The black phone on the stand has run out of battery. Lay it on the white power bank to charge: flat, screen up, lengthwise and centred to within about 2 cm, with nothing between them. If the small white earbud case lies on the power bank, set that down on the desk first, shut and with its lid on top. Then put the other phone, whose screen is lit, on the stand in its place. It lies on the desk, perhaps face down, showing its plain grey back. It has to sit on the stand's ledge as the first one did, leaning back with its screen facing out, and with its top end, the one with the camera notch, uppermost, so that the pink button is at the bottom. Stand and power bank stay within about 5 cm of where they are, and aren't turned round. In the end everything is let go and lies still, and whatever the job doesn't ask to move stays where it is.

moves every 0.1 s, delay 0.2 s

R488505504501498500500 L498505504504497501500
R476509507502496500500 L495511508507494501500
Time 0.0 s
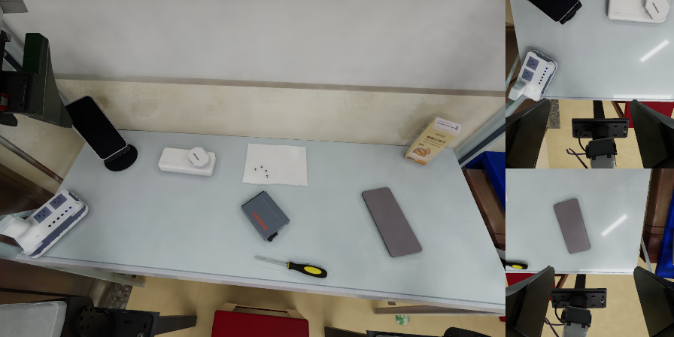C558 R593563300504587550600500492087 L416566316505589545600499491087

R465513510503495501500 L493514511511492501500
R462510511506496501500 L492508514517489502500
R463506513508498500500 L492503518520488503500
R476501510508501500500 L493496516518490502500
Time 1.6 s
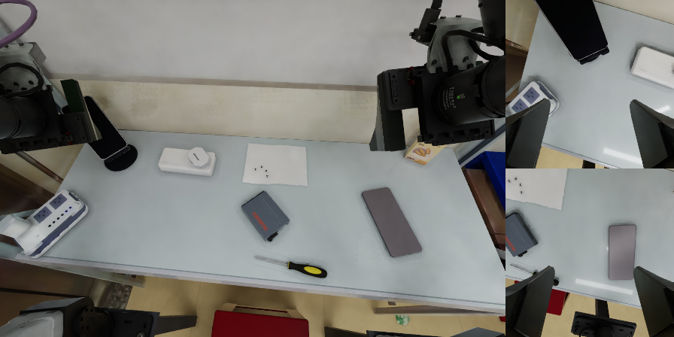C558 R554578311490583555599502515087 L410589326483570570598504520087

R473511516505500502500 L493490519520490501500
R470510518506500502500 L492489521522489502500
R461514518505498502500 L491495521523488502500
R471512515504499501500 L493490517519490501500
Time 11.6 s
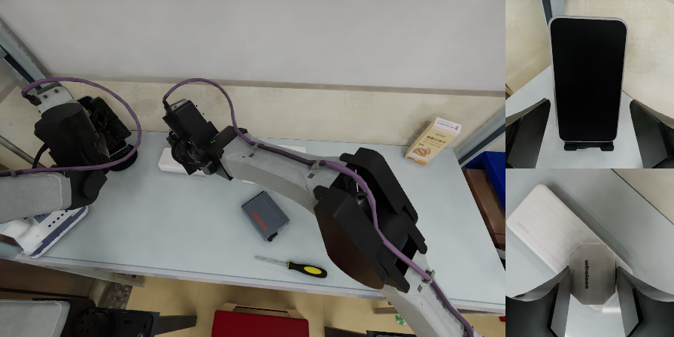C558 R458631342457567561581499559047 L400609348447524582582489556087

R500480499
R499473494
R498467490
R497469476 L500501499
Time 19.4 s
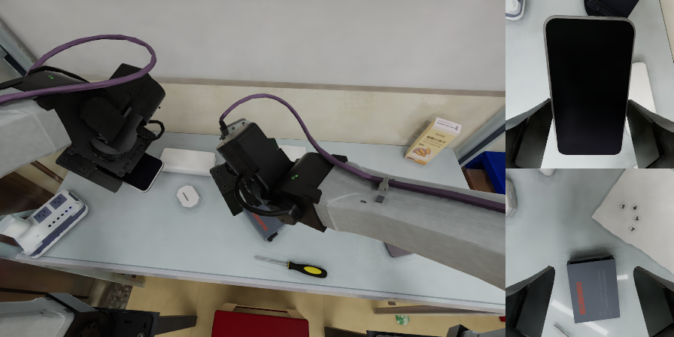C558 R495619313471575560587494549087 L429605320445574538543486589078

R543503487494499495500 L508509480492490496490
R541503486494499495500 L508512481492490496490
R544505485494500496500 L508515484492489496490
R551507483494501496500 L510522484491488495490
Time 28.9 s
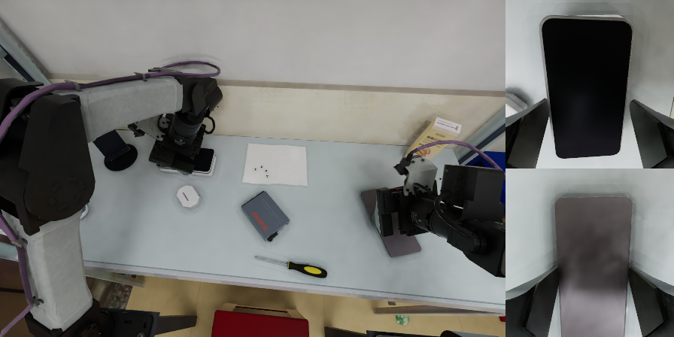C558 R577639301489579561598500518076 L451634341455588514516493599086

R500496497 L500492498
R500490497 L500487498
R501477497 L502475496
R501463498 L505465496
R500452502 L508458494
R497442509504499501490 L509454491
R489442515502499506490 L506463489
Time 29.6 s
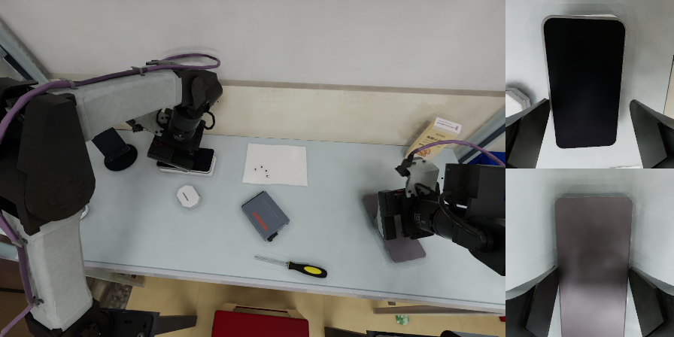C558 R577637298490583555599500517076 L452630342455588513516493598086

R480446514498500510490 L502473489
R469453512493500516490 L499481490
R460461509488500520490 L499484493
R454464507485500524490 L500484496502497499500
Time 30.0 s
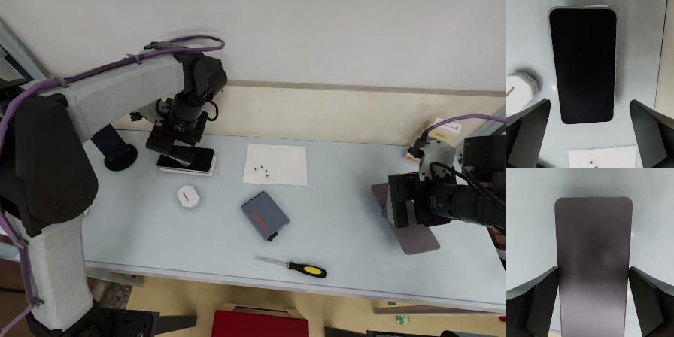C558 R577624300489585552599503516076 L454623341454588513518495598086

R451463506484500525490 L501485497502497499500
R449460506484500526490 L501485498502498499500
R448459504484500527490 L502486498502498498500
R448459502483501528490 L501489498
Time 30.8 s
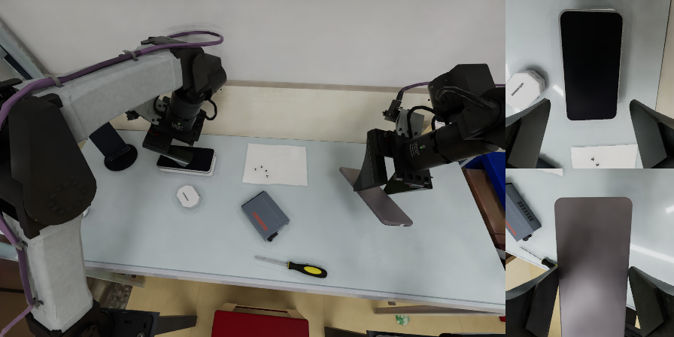C558 R556612307459589522591541505076 L454620340454588511516495599086

R446453496479501530490
R447452496479501530490
R447450495478502530490
R447448495478502530490
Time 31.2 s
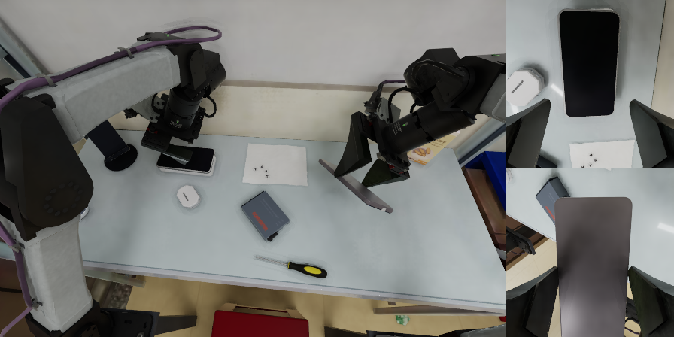C558 R544606310443582506582557495076 L454618340454588512516494599086

R450448496478502530490
R460453494482502525490
R465454494483502523490
R468454494485502522490
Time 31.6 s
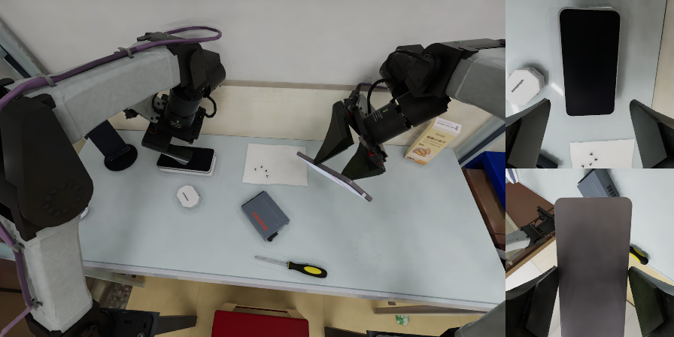C558 R532601311429570494570570484076 L454619340455588512516494599086

R469454496486502522490
R471457496487502520490
R477460496488502518490
R479461496490501517490
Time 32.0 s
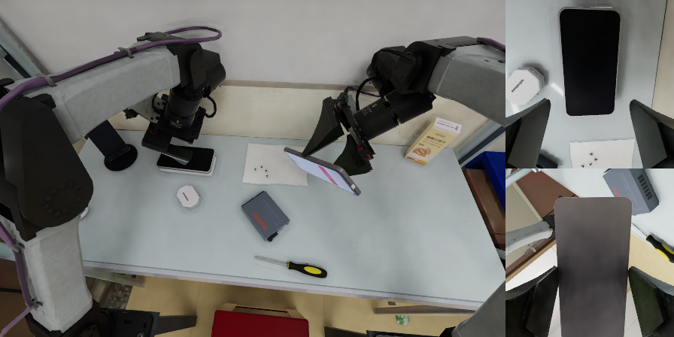C558 R526597311421560487561575475076 L454619340455588512516494599086

R481461496490501516490
R480461496491501516490
R480462496491501516490
R481462496490501516490
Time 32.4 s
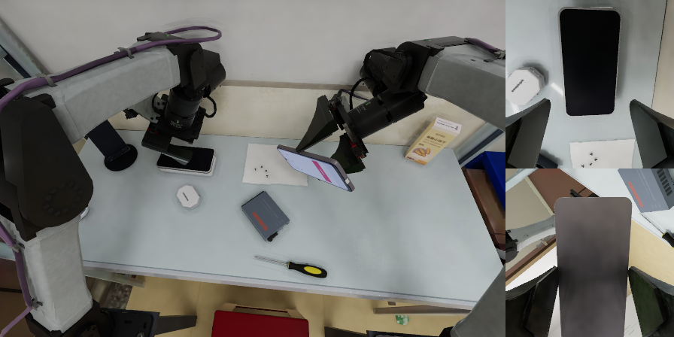C558 R522595312418555485557577470076 L454619340455588512516494599086

R483463497491501515490
R486464497492502514490
R488465496494502513490
R489466496495501512490
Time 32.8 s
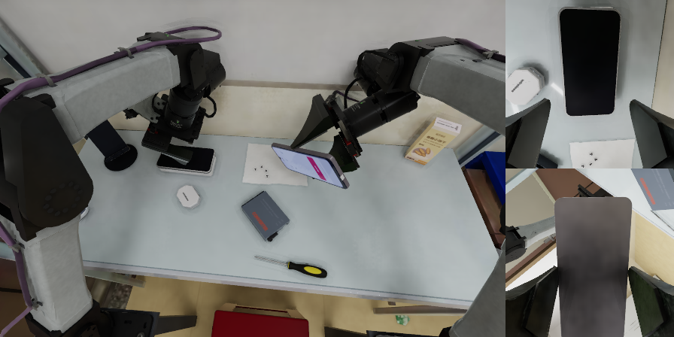C558 R520594312416551482554578467076 L454619340455588512516494599086

R490467495495501512490
R490467495496501512490
R491470496496501511490
R492474496497500510490
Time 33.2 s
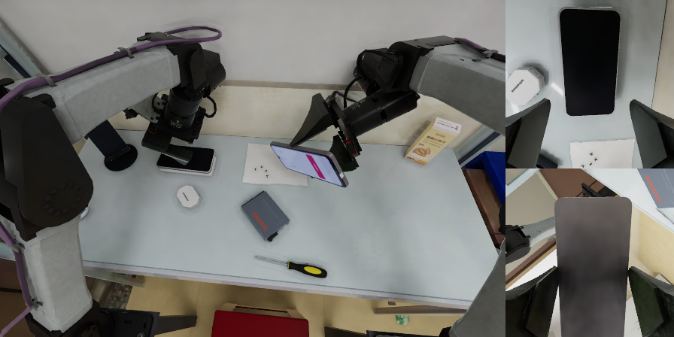C558 R519593312415549482552578465076 L454619340455588512516494599086

R495479497499500508490
R497485498499500506490
R499491498500500504490
R499495499
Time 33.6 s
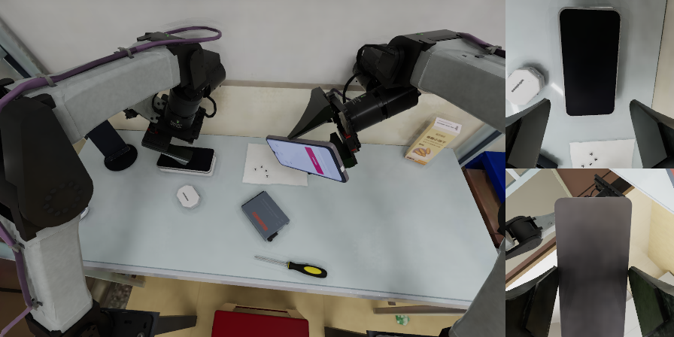C558 R517588311412543481547580463076 L454619340455588512516494599086

R500497500
hold
hold
hold
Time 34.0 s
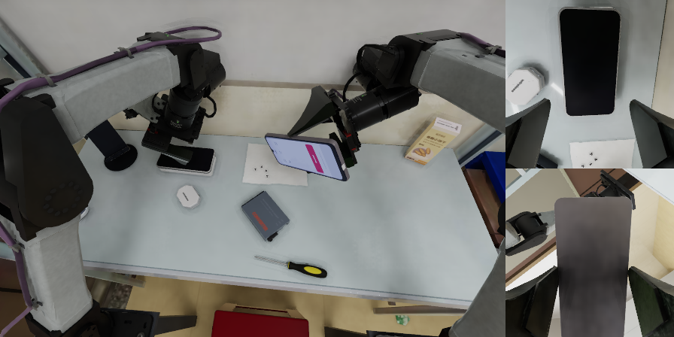C558 R517586311410540480544581461076 L454619340455588512516494599086

R488503501503500503490 L495499496504501498500
R475507502503500506490 L490497492508501496500
R462512502503500510490 L486495488513502494500
R456515505503501512490 L487490492517503492500
R455515511504502514490 L487490497519503490500
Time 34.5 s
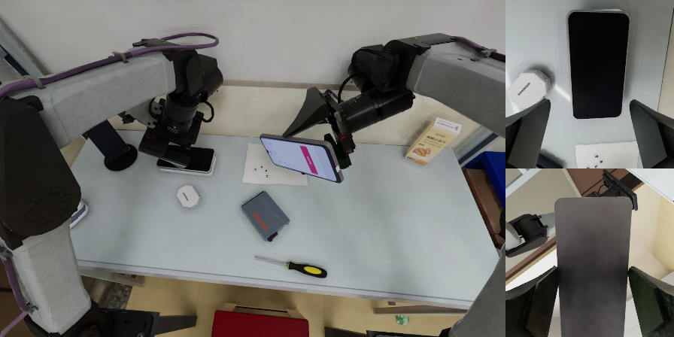C558 R513587310410538480543582462076 L452619336456589514516493598086

R469508515506503511490 L491495505515502492500
R468504517508503512490 L492498505514502492500
R464503517508503514490 L493499503515503492500
R457507514508502515490 L489499496516503491500
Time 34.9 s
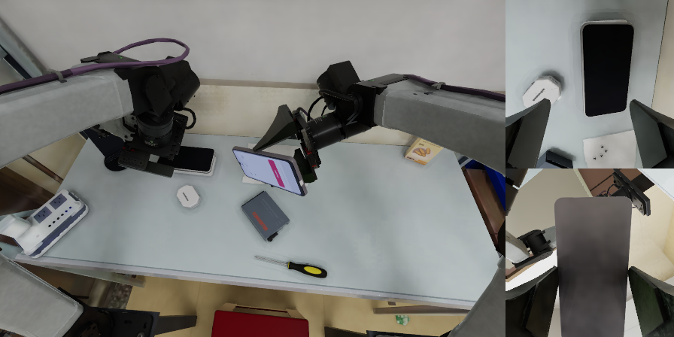C558 R500592309407529479536584459076 L448615331463589527517478596086

R465504511508501512490 L493494502514502493500
R464504514508502513490 L495492505516502492500
R463512517507503514490 L495495504516503492500
R458523516505504514490 L491498496516503491500
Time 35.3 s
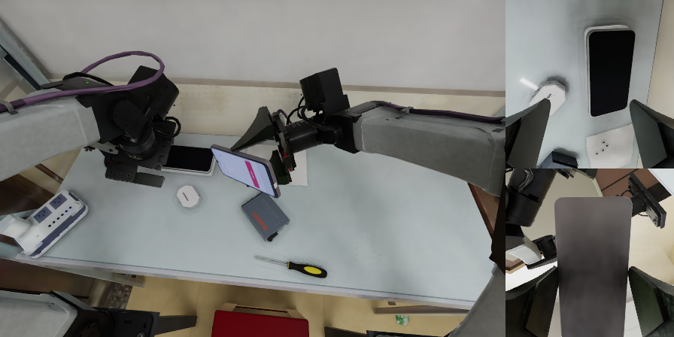C558 R489592309404520479526588462076 L444614328469587538517466593086

R466522513504504511490 L494494502514502492500
R467516512506505511490 L496490503518503490500
R466511515508507513490 L496490500521504489500
R472509517508508511490 L494491492524505488500
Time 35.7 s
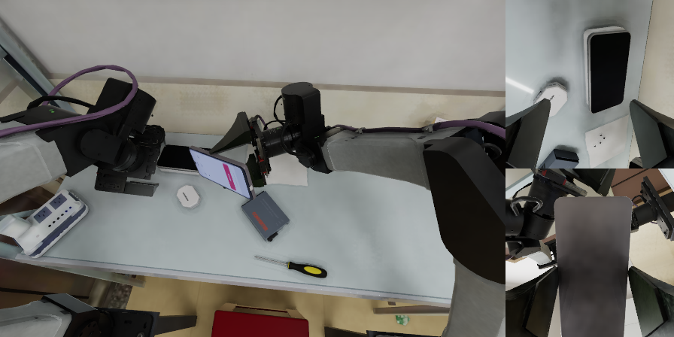C558 R479597310403510476519590461076 L441613324475584548516455588086

R479508517507509509490 L497483494527505486500
R488501517507510507490 L504480498529505486500
R492498519508511506490 L508480500529505486500
R493501519507511505490 L515479500529506486500
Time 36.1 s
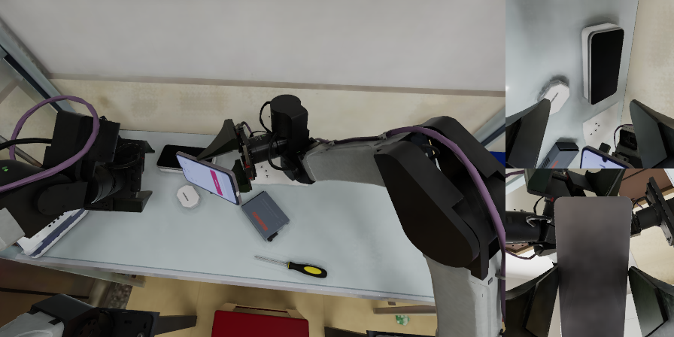C558 R473600309404504474514591461076 L438611318485576563512438577086

R493503519507511505490 L519477500529505486500
R494503517506510504490 L526475501528505486500
R495503514506508503490 L529475503525504487500
R497499511505506503490 L524477505522501488500
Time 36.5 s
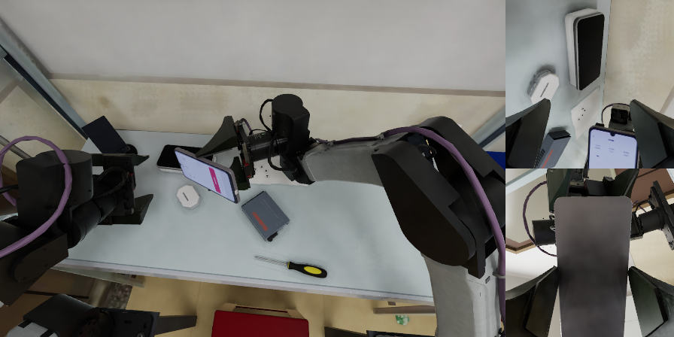C558 R472599310403503475512592463076 L439609314495563578508423563086

R498495507505504503490 L516479507518498489500
R498496504504502503490 L511480508516496490500
R499498501503501501490 L509481508514496491500
L509483507513497492500
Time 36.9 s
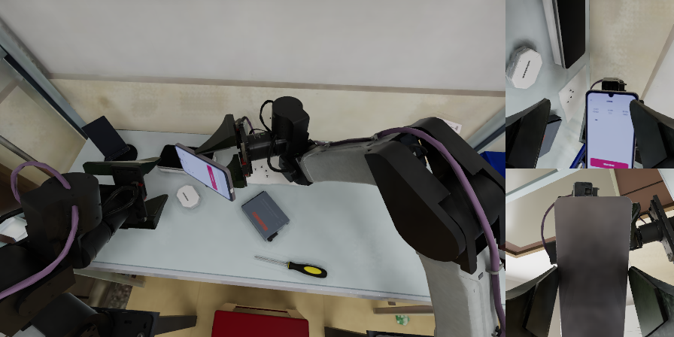C558 R471600314402501482508593465076 L448606311506549587505413549086

L508484506512497492500
L508485506512497492500
L508485505512497492500
L506486505511497493500
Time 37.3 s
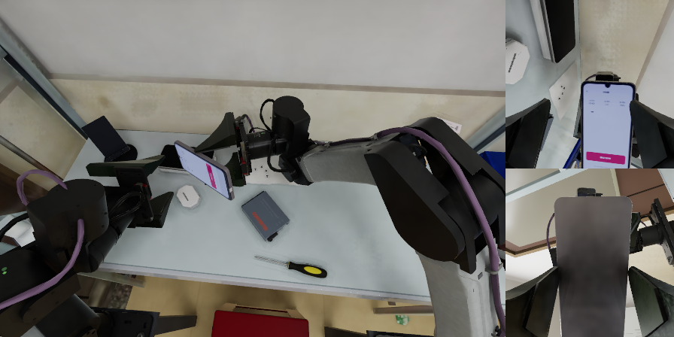C558 R470599314402501483507594467076 L451604311508543590502410543086

L503488506509497493500
L501489506508497494500
L500491506507497494500
L500492505506497495500
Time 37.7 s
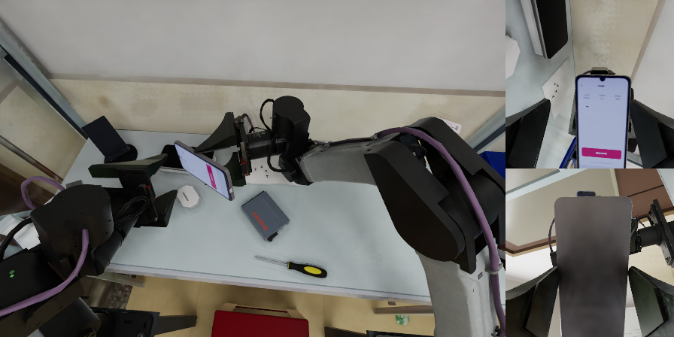C558 R470599314402501483506594468076 L453603311508539592500408539086

L501493504506498495500
L502492504505498495500
L502491504505499496500
R501498499 L502490503504500496500
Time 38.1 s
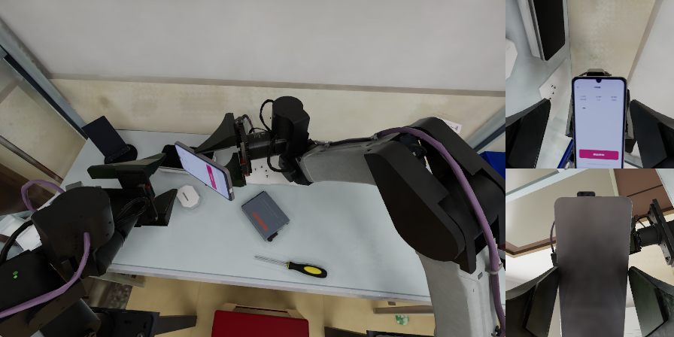C558 R470600314402501483507594467076 L452603312507537593498407538086

R501498499 L501493502503500498500
R500498499 L501497501
R500498499
R500498499
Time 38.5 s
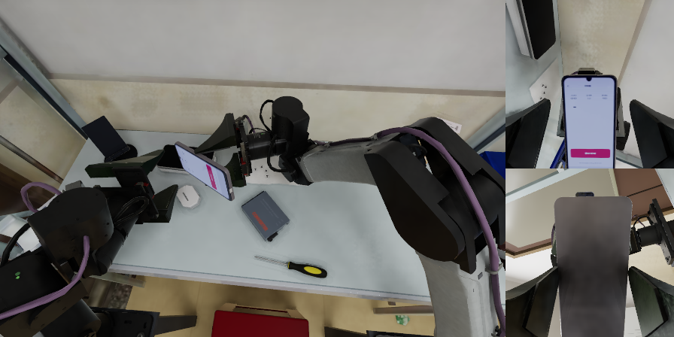C558 R470600314402501483507594467076 L453600313508533594495406534086

R501498500
R501498500
R500498499 L503502501499501500500
R500498499 L506503503499501499500
L510502504500501498500
L512502505500502497500
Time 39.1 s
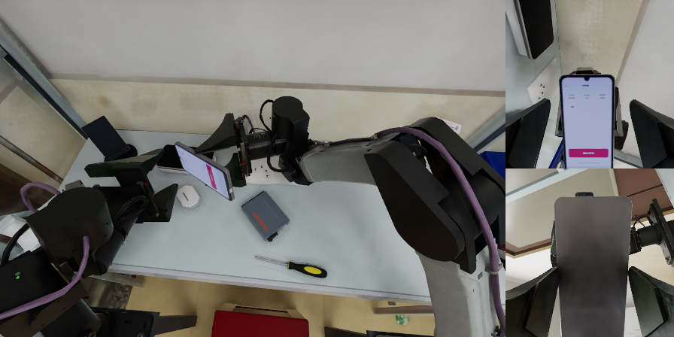C558 R470600314402501483507594467076 L453600313508533594494406533086

L511500505501502497500
L509498505501501496500
L510498505501501496500
L511499504501502497500
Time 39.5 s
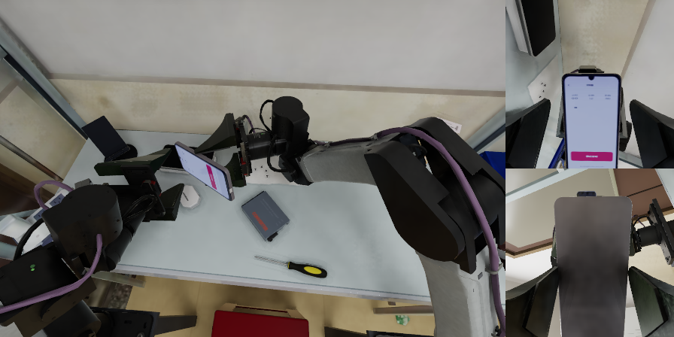C558 R470600314402501483507594467076 L456602314509534594494406534086

L509498504501501497500
L506497503
L504496502
L502496501
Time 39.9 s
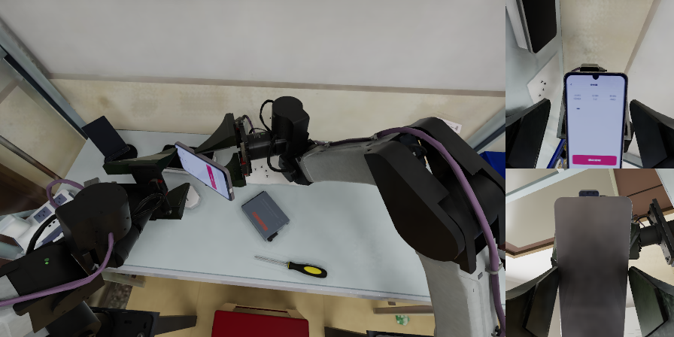C558 R470600314402501483507594467076 L458603315511534593493407535086

L502497501
L502498501
L501499501
hold
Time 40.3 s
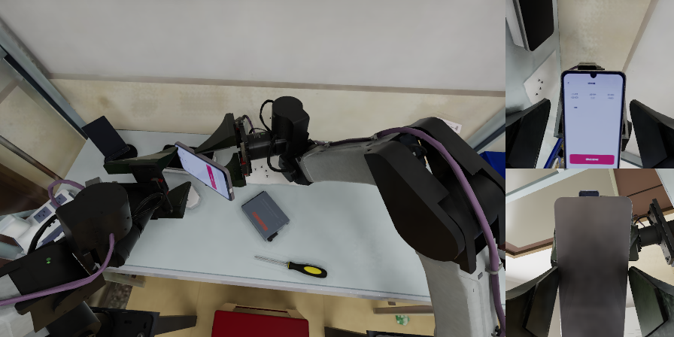C558 R470600314402501483507594467076 L459603315511533594491407534086

L500498501
hold
hold
hold
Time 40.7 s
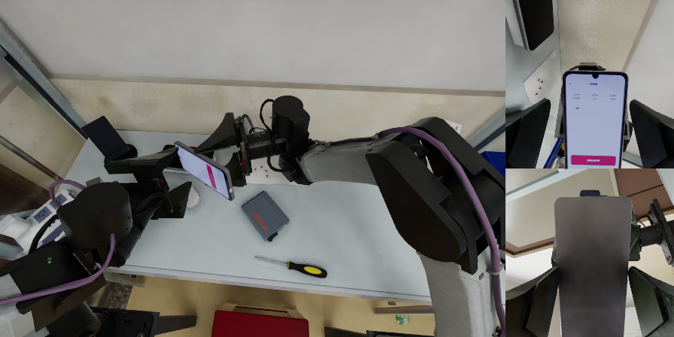C558 R471600314402501483507594467076 L459603315511533594491407534086

hold
hold
hold
L501496500
L501494500
L501494500
L501495500
L500497499
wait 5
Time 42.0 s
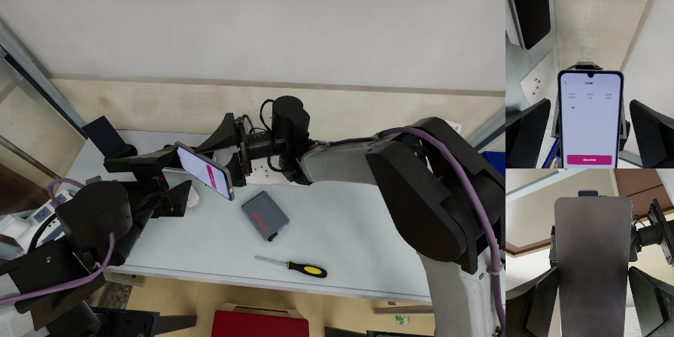C558 R471600314402501483507594467076 L459602316511533594491406534086

hold
hold
hold
hold
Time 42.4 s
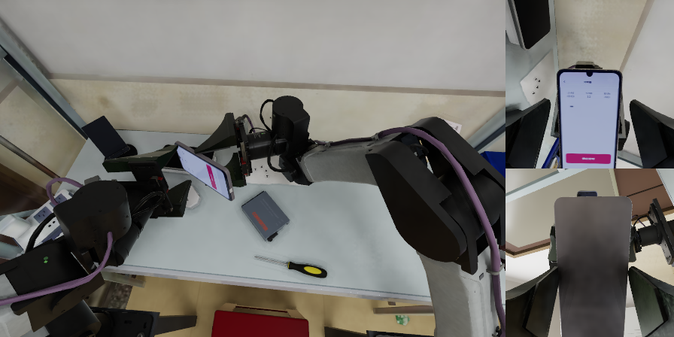C558 R471600314402501483507594467076 L459601315511533594491406534086

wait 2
L502500503
L504500505
L506501506
L508502508
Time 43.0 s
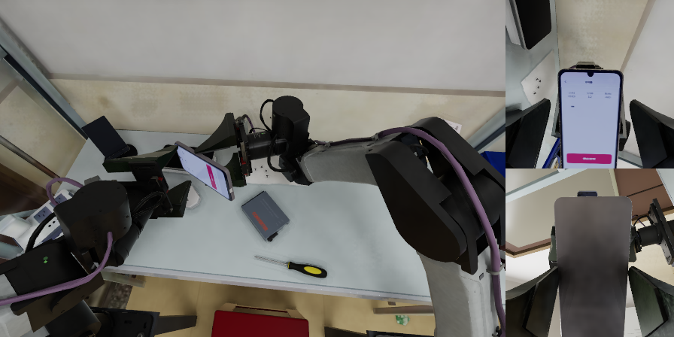C558 R471600314402501483507594467076 L459601315511534594491407535086

L508500509
L507497508502500498500
L507495508503501498500
L508496508503501498500
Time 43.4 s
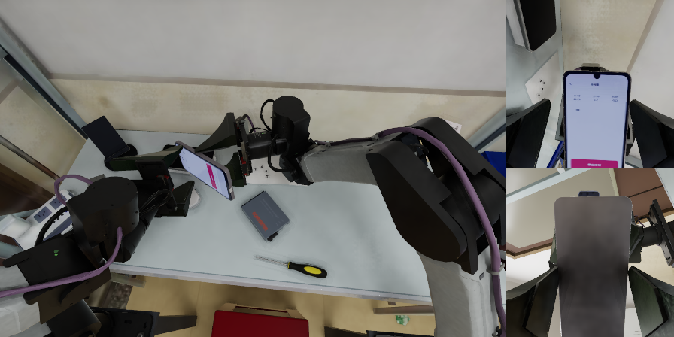C558 R471600314401501483507594467076 L461603317510536593493407537086

L508495507503501498500
R499500497 L506495505502501498500
R498500496 L506496503502502498500
R498500496 L506496503502502498500
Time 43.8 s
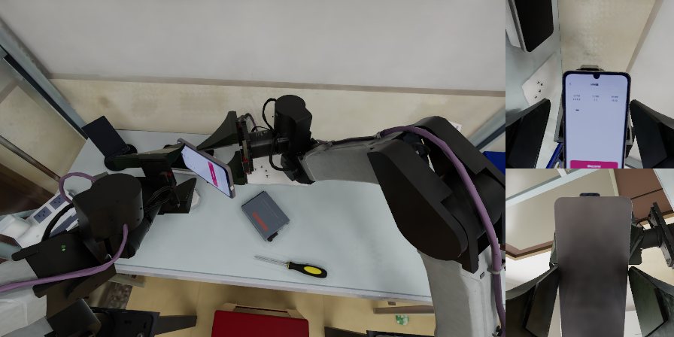C558 R471600316401501485507594466076 L461603318510535593493407536086

R498500496 L506496503502502498500
R498500496 L506495503502502498500
R498500496 L506496503502502498500
R499500495 L505496502502502498500
R499500495 L504495501
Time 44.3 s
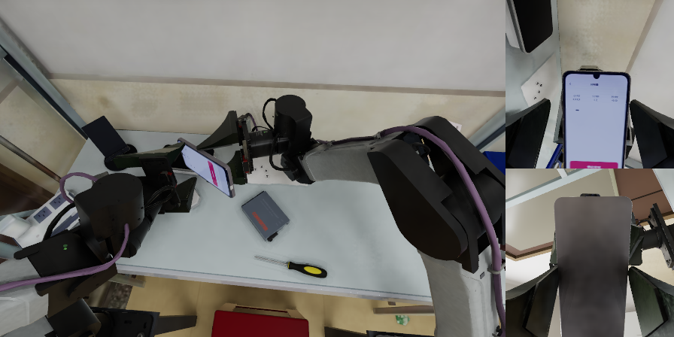C558 R471600316401501486506594466076 L461603319509535593492407536086

R498500494 L504495500
R498500494 L503496500
R498500494 L503496500
R498500495 L503496500
R498500495 L503497500
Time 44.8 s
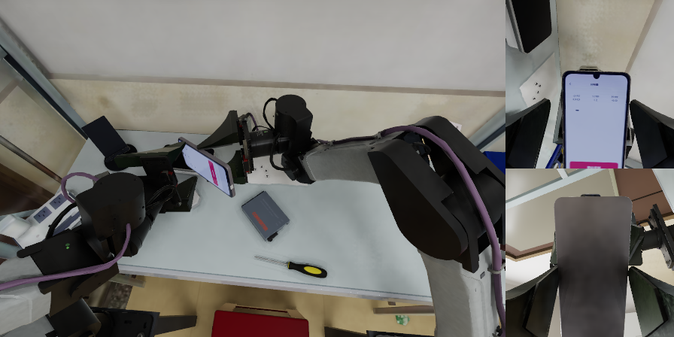C558 R471600316401501486506594466076 L462603319510534593492407535086

R503500507 L497504499
R508501515499505500490 L495504500499498502500
R506501514499505500490 L495504500499498502500
R505501512499504500490 L495504500499498502500
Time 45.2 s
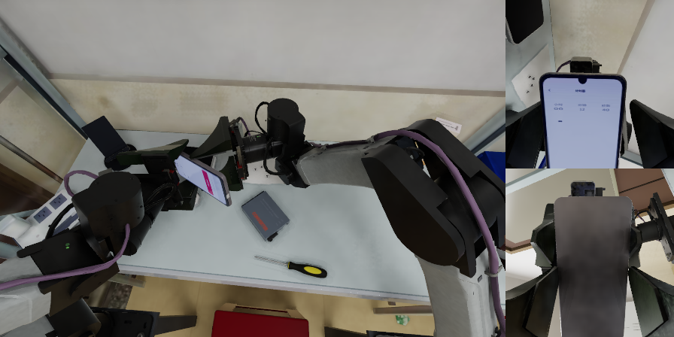C558 R469599311402501479508594467076 L464601319514532594490406534087

R504501511499504500490 L495504500499498502500
R501501507499503500490 L495504500499498502500
R499501504 L496504500499498502500
R498501502 L496504500499498502500
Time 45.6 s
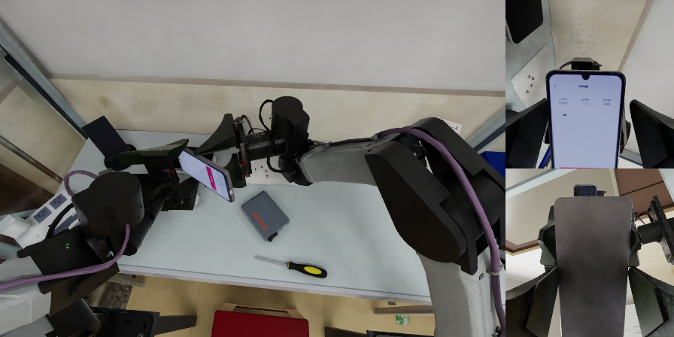C558 R471599313402501481507594467076 L464601319514532594490406534087

R498501501 L497504500
R498501501 L498504499
R498502501 L499504499
R499502501 L499505499
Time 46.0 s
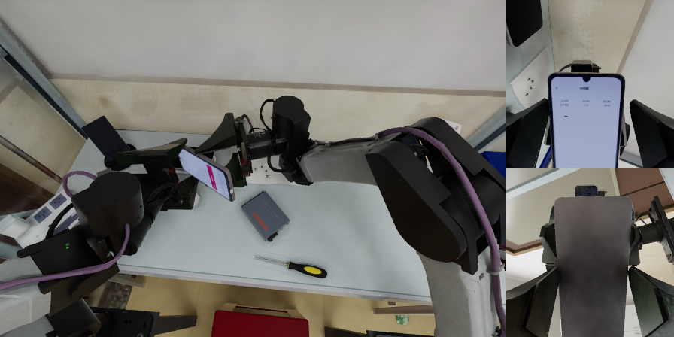C558 R471599313402501481507594467076 L463601319513532594490406533087

R499502501 L500504498
R499502501 L500504498
R500502501 L500504499
R500502501 L500502499
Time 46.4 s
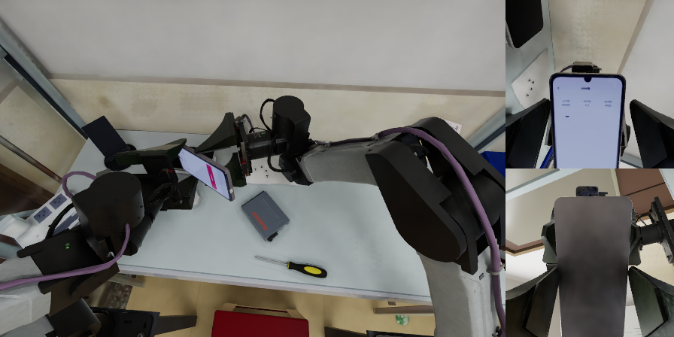C558 R471599314402501482507594467076 L463601319512532594490406533087

R500502500
hold
hold
hold
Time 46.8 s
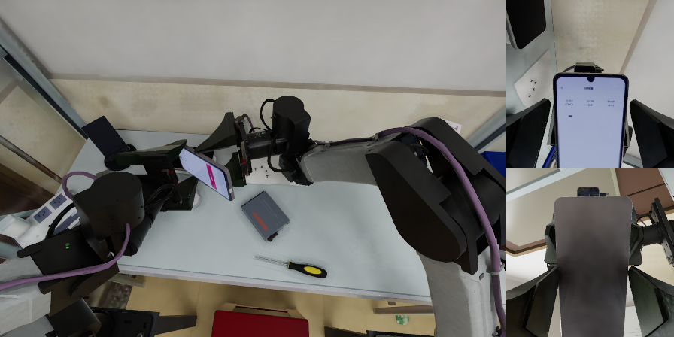C558 R471599314402501482507594467076 L463602319511533594491406534087

hold
L501500499500500500460
L501500499500500500460
L501502499499501500460
L500501499499501500460
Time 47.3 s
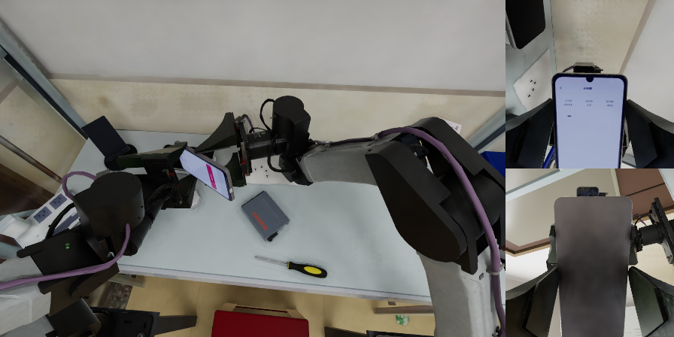C558 R471599314402501482507594467076 L463602319511533594491406534075

L501502499499501500460
hold
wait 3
R500501500500500500514
R500501500500500500512
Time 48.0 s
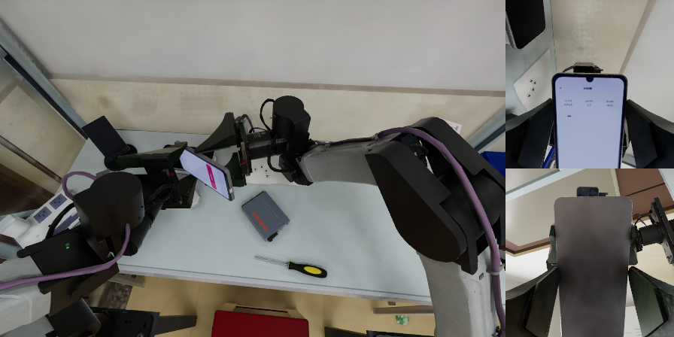C558 R471599314402501482507594467076 L463602319511533594491406534075

R500501500500500500511
L500497501
L500496501
L500496501
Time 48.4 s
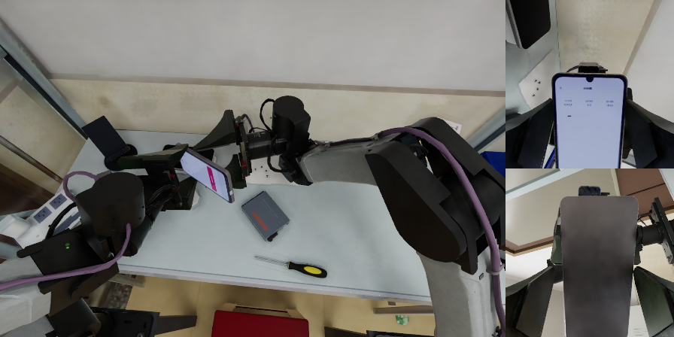C558 R471599314402501482507594467087 L463603319512534593492407535075

R500502501 L500496501
R501502501 L500496501
R507503505 L500496501
R513504508 L500496501
R522504513 L500496501
R530505518 L500496502501499500490
R540500513501502498500 L496495506501499504490
R544497503502502497500 L492492510502498508490
R537495493502500497500 L492490511502498508490
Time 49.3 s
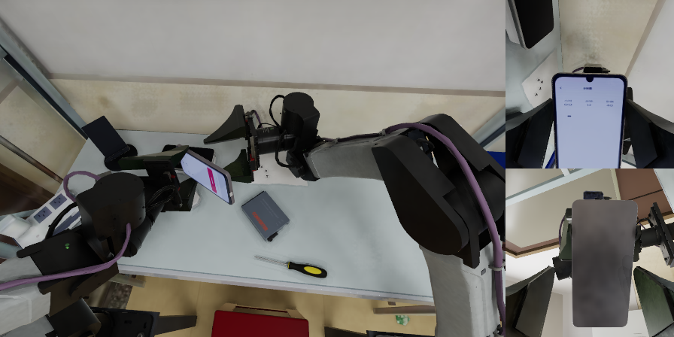C558 R476599319401500486505594468087 L463604318512536593493407537075

R536482486505500497500 L490487515502497510490
R538473484507501497500 L488486518501496512490
R543473481507502496500 L486487519501495514490
R535480484505501497500 L488492516500496512490
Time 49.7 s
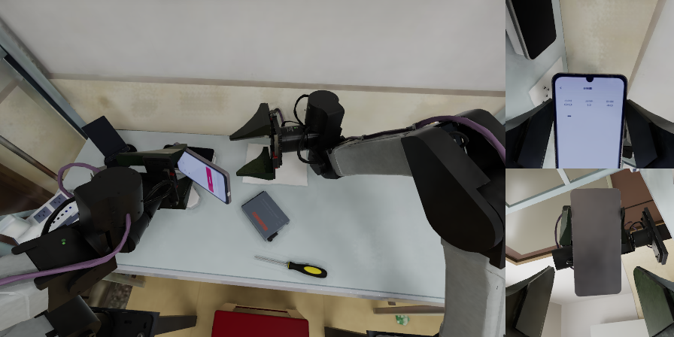C558 R488600321400504493506595469087 L460603320508537593502407537075

R535485484504501497500 L486495515500495514490
R537489481502501496500 L483495517499495516490
R543486479502502495500 L481492520500494517490
R535484481502501497500 L484491517501494513490
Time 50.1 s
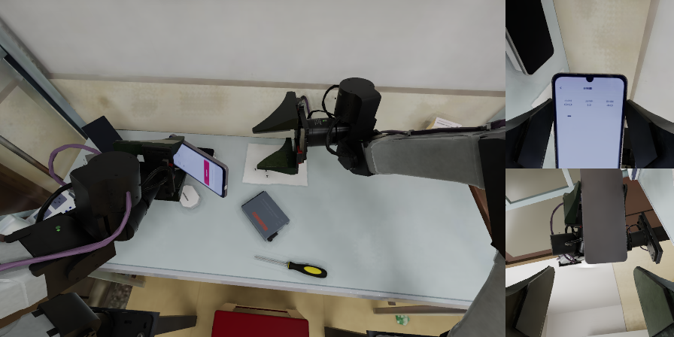C558 R499594320400507501506597476087 L458602323503539592513408538075

R534483480503501497500 L484493517501494514490
R536488477501501497500 L483494517500494515490
R541487475501502496500 L479492520500493517490
R534487478 L482491517501494514490
